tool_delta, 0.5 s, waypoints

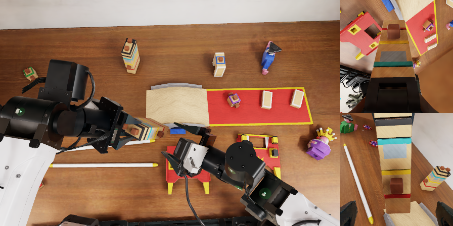R 9 573 155, -82 25 51, 38 -42 82, 76. L -80 527 168, 63 76 15, 36 -46 82, 31. Camera 793, 0 93 36, 100 0 0

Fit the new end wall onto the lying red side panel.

R498494499502500499499 L505495507503501499469
